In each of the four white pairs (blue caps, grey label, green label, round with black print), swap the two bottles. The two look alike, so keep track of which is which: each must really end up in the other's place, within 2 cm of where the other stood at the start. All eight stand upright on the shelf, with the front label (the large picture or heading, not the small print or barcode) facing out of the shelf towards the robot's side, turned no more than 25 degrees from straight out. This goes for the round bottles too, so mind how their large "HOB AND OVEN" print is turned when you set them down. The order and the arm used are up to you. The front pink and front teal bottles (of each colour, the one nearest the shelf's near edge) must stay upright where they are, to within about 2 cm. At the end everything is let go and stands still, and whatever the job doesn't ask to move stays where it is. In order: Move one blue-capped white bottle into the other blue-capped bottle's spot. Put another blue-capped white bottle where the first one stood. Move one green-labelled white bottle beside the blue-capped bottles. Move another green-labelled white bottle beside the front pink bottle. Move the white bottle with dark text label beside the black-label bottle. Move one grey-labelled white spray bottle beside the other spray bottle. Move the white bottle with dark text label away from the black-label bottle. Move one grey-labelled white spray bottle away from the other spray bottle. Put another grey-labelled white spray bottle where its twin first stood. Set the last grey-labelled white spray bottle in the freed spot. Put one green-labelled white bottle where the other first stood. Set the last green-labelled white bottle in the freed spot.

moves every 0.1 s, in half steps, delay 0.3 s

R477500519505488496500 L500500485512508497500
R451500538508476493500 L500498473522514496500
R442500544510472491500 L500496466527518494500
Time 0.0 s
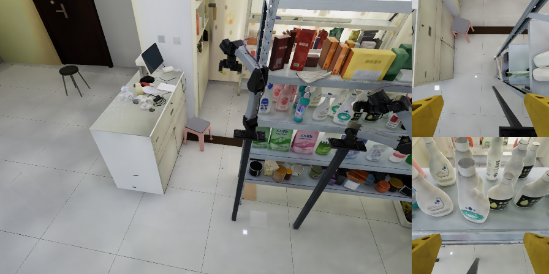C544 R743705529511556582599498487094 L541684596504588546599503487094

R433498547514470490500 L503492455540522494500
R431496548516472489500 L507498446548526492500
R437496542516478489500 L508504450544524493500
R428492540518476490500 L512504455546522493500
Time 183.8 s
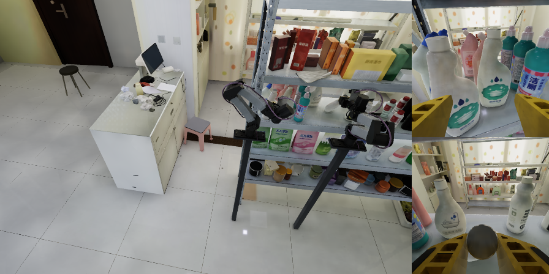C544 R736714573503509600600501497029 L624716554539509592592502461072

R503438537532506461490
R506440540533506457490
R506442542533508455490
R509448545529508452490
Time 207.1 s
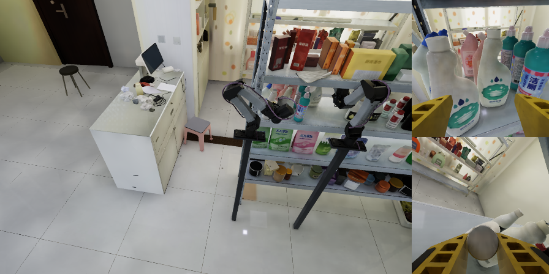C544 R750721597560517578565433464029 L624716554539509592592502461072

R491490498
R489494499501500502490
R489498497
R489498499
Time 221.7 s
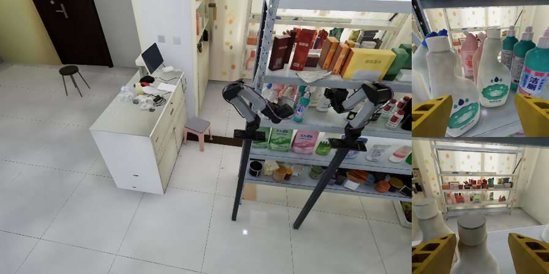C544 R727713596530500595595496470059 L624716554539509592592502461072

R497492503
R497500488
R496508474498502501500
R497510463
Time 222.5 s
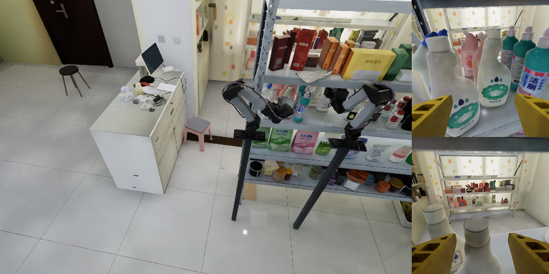C544 R725710593529497596596500471059 L624716554539509592592502461072

R540536444475520466500
R556534442470526457500
R560540443465528452500
R561544444460530451500
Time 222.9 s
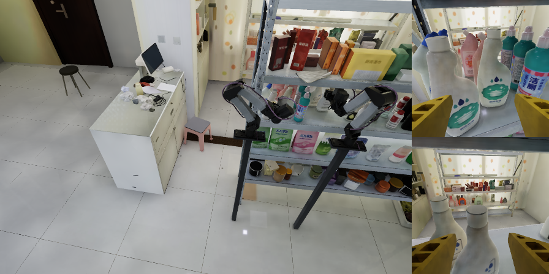C544 R725712587531498595595494469059 L624716554539509592592502461072

R563546444458530450500
R565542445457530452500
R565542445457532452500
R565540445455530455500
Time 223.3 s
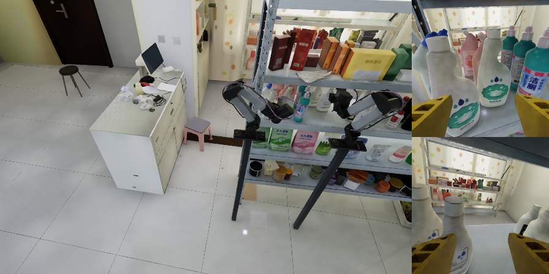C544 R732712580542500591588474460059 L624716554539509592592502461072

R563540444451530454500
R563534444452528458500
R556534448456526463500
R548538457457522469500
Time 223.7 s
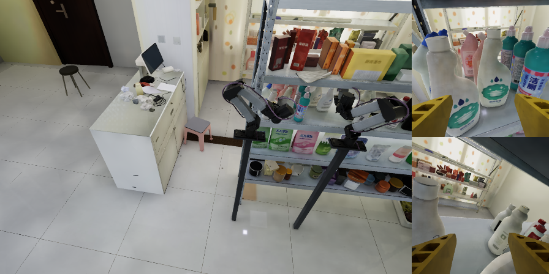C544 R740712573553502585576454453059 L624716554539509592592502461072

R547524461468520476500
R549504460478520482500
R537502470483516486500
R522510481486510489500
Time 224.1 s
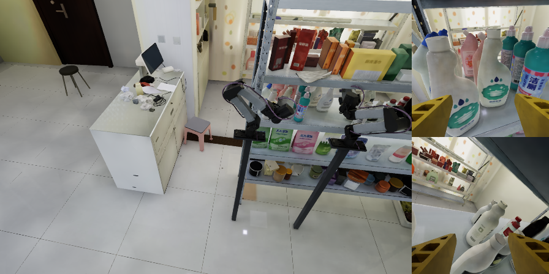C544 R747711568562504579565441452059 L624716554539509592592502461072

R510520493483506492500
R507520494485504492500
R508518493488504493500
R507516494488504495500
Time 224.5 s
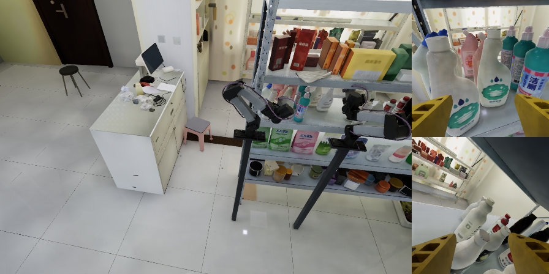C544 R750708564566502575561439449059 L624716554539509592592502461072

R507514494491504497500
R505512494493504498500
R503506497
R503504497
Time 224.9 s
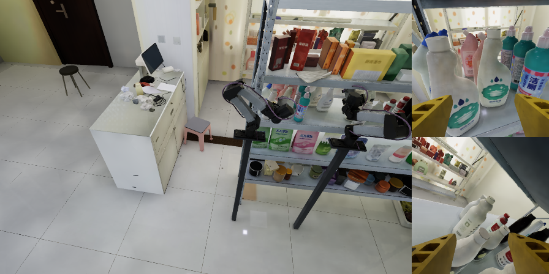C544 R751710564566504575559436451059 L624716554539509592592502461072

hold
hold
hold
R500502500500500500521
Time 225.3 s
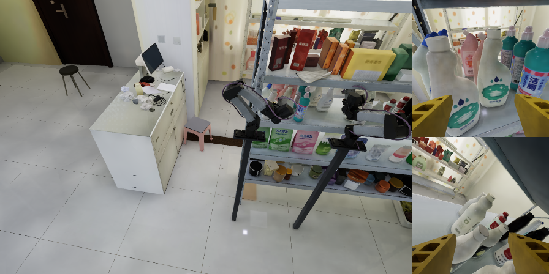C544 R751710564567504574558435451059 L624716554539509592592502461072

R500502500500500500521
R500502500500500500511
hold
hold
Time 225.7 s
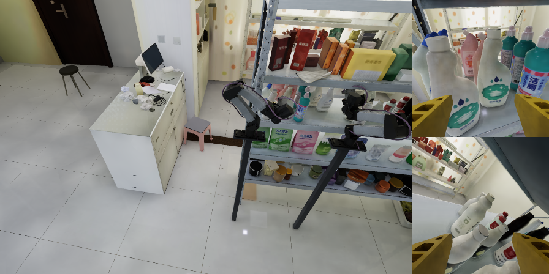C544 R751710564568504574558435451079 L624716554539509592592502461072

hold
R513506488496502501500
R526512476493506504500
R536512466496510507500
R535510464501510512500
R529514473505508515500
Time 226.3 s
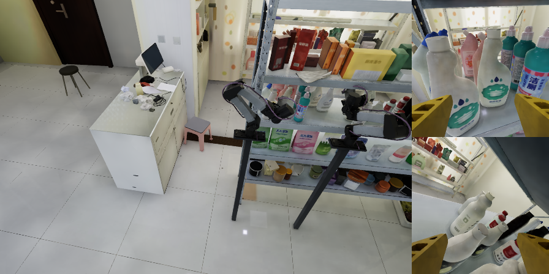C544 R754711562570506571556434450080 L624716554539509592592502461072

R524518476508504519500
R518516482510502520500
R512514486513500521500
R508518491513498523500
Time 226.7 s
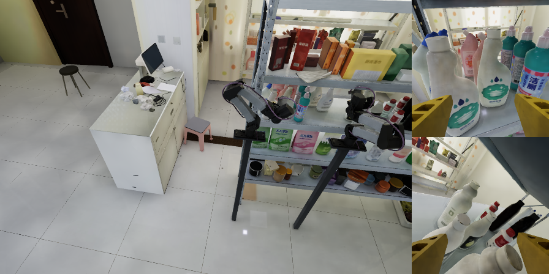C544 R761710555576506565554440442080 L624716554539509592592502461072

R506516492516498525500
R505516494518498526500
R503518495521498527500
R501522498522496531500
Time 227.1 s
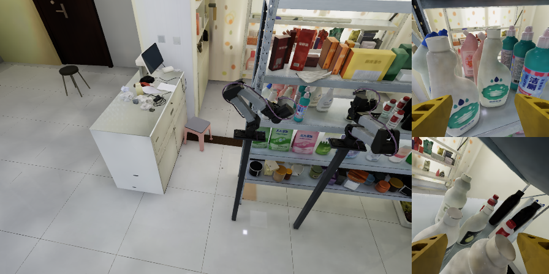C544 R764712552578509562557449435080 L624716554539509592592502461072

R501524498525496534500
R499530498525498536500
R496532501525496534500
R492528502519496528500
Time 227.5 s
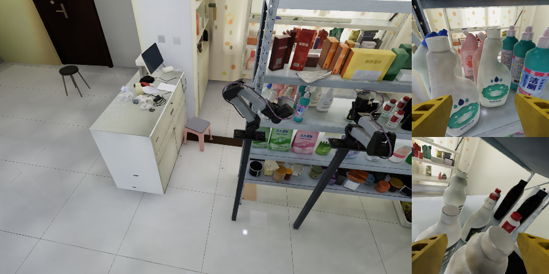C544 R766714550578512562561464430080 L624716554539509592592502461072

R494524502521496527500
R496520501521496529500
R496518501520498525500
R498516501517498522500
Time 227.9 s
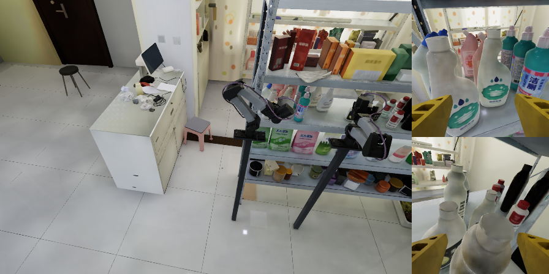C544 R766718549576516562565479426080 L624716554539509592592502461072

R498516501516500520500
R499510498513500515500
R498506501510498512500
R495504504506496507500
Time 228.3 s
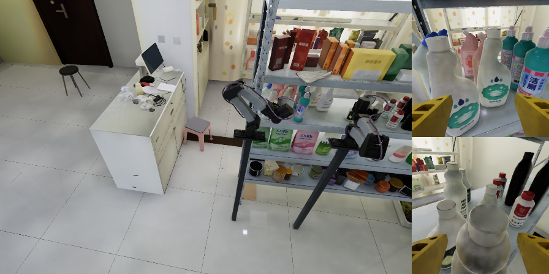C544 R767720549576519562564492424080 L624716554539509592592502461072

R495504504504496505500
R493502504503496503500
R495500504
R495500504
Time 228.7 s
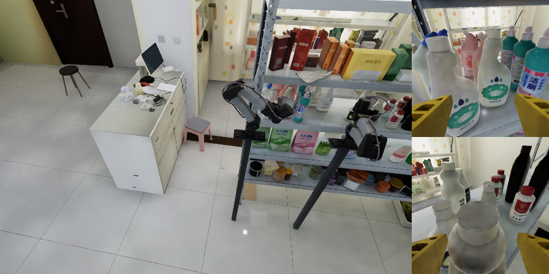C544 R768721548576519562563497423080 L624716554539509592592502461072

R497500503
hold
hold
hold
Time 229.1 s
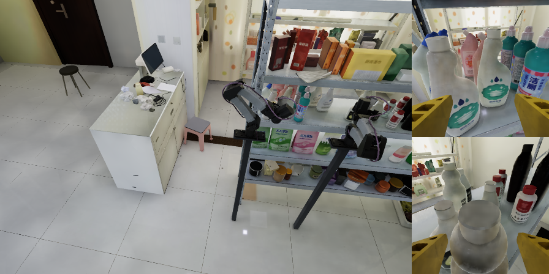C544 R767721548575519563564499423080 L624716554539509592592502461072

R500500500500500500460
R500500500500500500460
R500500500500500500463
R500500500500500500475
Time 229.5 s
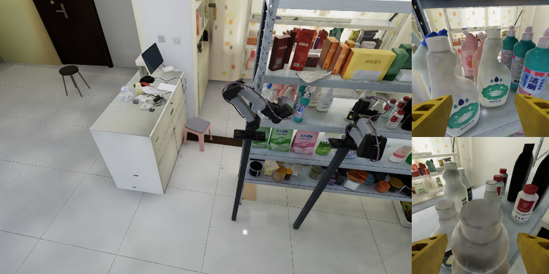C544 R767721549575520563565499424061 L624716554539509592592502461072

R500500500500500500475
R500500500500500500475
hold
hold
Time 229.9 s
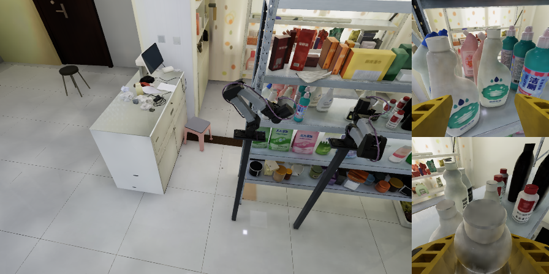C544 R767721549575520564565499424050 L624716554539509592592502461072

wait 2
R500486500
R500470500
R500470500
R500470500
R501470502
R502470501506502498490
R502470501505502496490
R502470501505502496490
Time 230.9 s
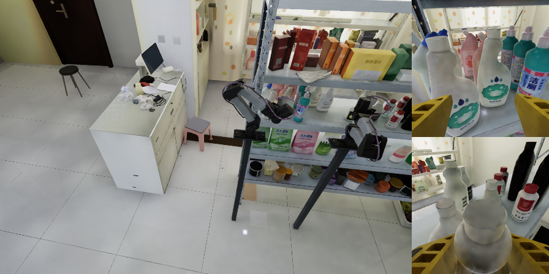C544 R767721548574522563565498424050 L624716554539509592592502461072

R502472501507502496490
R502472499507502496490
R502472501510502497490
R502472501510502497490
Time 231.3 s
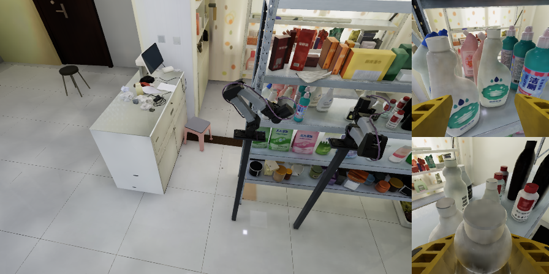C544 R767721548574523563565497424050 L624716554539509592592502461072

R502474501512502497490
R502474501512502497490
R502474501512502497490
R503476503512500497490
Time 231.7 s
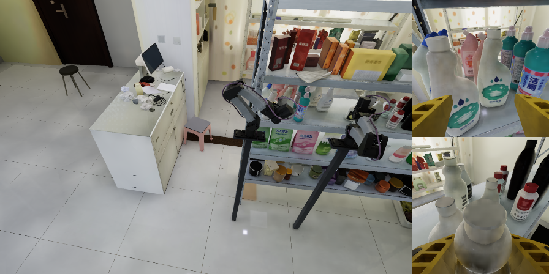C544 R767721548574524562565496424049 L624716554539509592592502461072

R501476504510500497490
R501480504510500497490
R499486504508500498490
R501494502
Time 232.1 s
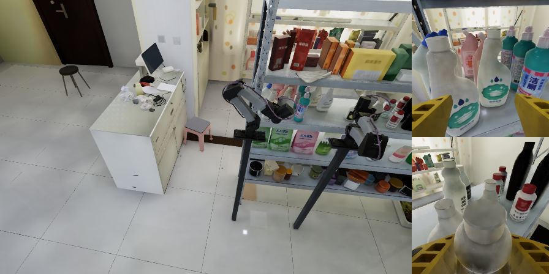C544 R767720548575522562564497424049 L624716554539509592592502461072

hold
hold
R500506500
R500508500
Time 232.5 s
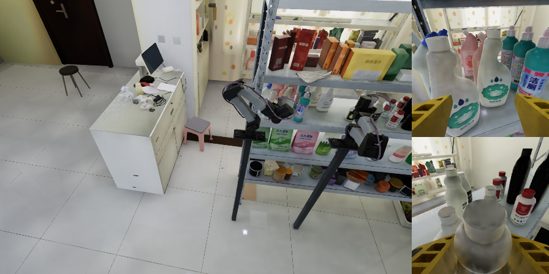C544 R767717549575519563564499423049 L624716554539509592592502461072

R500508500
R486508502498492507490
R472510504499486511490
R461510508501482516490
R453510512501478518490
R450504515504476522490
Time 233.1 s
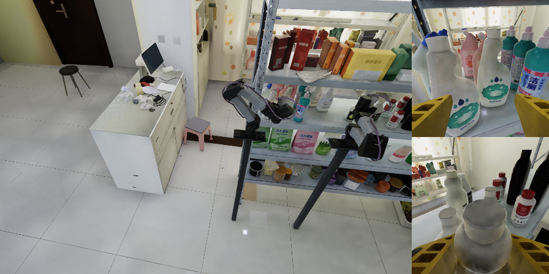C544 R766717549574518564565501424049 L624716554539509592592502461072

R446502516507474523490
R446498520509472522490
R447496524513472521490
R455502526510476520490
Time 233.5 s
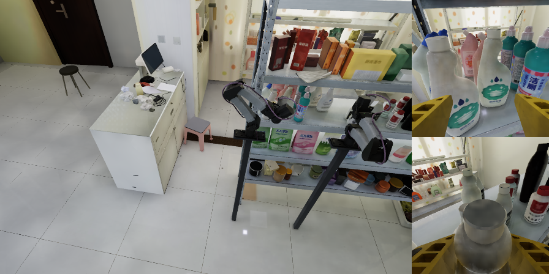C544 R759716551565520574574509433049 L624716554539509592592502461072

R462506526507480517490
R468514526506482513490
R469518528505484511490
R471514529507484510490
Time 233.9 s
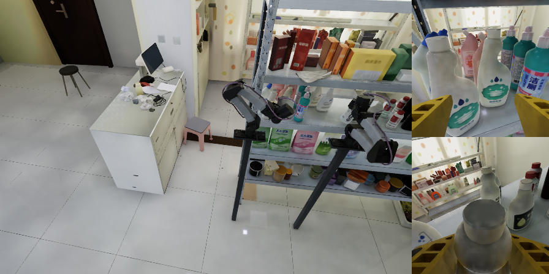C544 R753716555554521582580518443049 L624716554539509592592502461072

R472514531507484508490
R474512531506484507490
R474508531508484506490
R474506531509484503490
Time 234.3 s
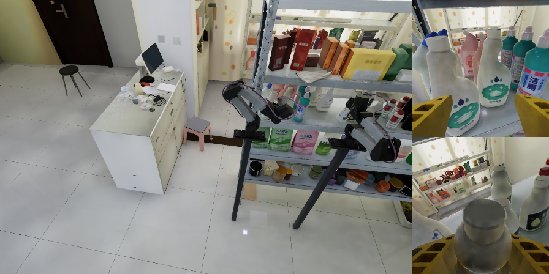C544 R749716558548520586583522449049 L624716554539509592592502461072

R474504533508484500490
R478502532508484498490
R480500531507486496490
R484500530509486495490
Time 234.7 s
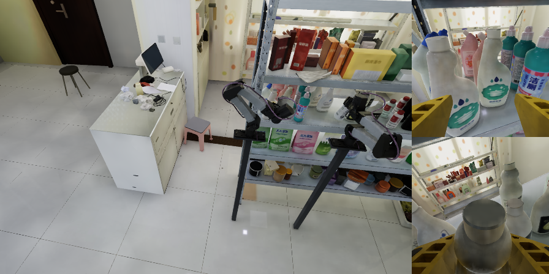C544 R747716562543517589585525454049 L624716554539509592592502461072

R485498527509488495490
R489498526508490493490
R493496525508490493490
R495496525508490491490
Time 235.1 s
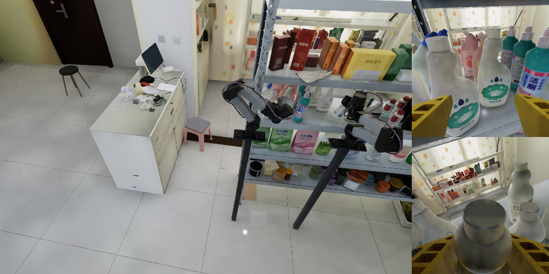C544 R745716567539515591588523458049 L624716554539509592592502461072

R495498525508490491490
R494498523508490491490
R494496523508490491490
R496496522505490490490
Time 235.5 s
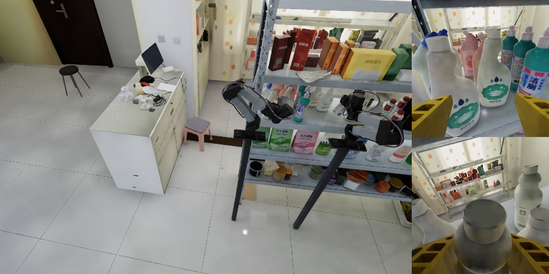C544 R745716570538512592590520460049 L624716554539509592592502461072

R498492521507492489490
R499486523509492489490
R499480525509492489490
R501472525512492490490
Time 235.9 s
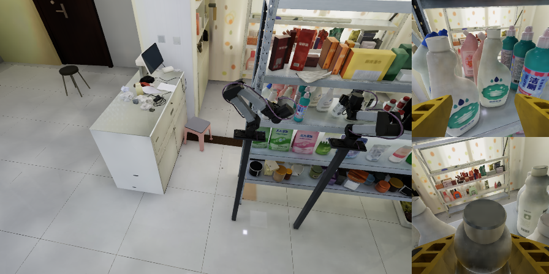C544 R745717574536512592591516462049 L624716554539509592592502461072

R502464527514492490490
R502464529513492488490
R503464530511492488490
R503466532511494488490
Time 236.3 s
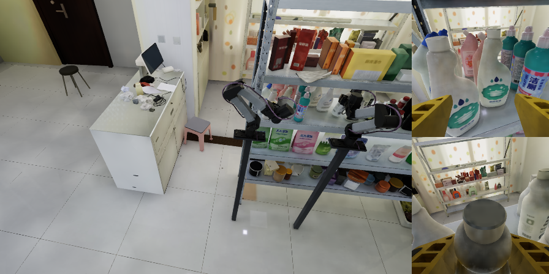C544 R746718577536511593592511463049 L624716554539509592592502461072

R503468530511494488490
R505472532509494489490
R507472529507494489490
R509474531507494489490
